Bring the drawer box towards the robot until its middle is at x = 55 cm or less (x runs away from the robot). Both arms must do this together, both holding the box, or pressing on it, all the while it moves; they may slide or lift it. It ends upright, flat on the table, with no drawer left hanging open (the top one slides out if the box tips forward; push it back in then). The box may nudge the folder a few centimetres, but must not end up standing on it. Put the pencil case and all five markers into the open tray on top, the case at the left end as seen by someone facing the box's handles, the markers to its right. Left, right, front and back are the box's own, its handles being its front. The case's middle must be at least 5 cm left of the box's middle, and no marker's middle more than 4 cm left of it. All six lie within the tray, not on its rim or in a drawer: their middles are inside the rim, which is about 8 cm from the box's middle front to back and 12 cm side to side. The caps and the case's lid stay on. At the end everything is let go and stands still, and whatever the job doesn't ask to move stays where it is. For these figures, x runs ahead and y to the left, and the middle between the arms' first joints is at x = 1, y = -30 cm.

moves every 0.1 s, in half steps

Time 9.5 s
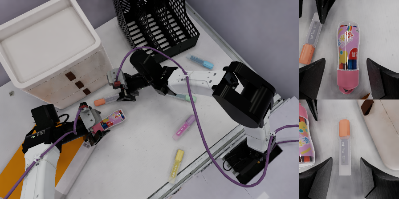C574 R462679305412541478474496596048 L457677280575550544551501414076

R506532495 L503534492
R506532495 L502532494
R508530493 L502534494
R506530495 L502534494
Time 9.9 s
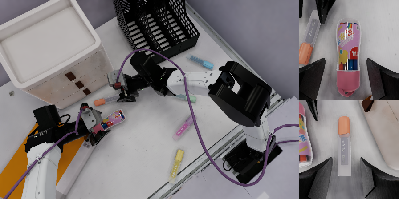C574 R462682305412541478474496596048 L457679280575550544551501414076

R508526493 L503530492
R506520495 L503522492
R509516494 L503516492
R508514496 L503514490
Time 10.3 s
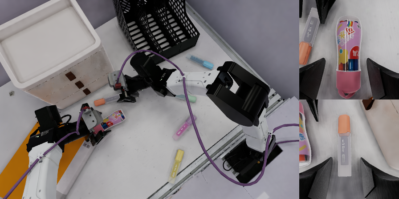C574 R462683305412541478474496596048 L457681280575550545551501414076

R509514494 L503514490
R509514494 L503514490
R508514496 L503512492
R504508498 L501506496
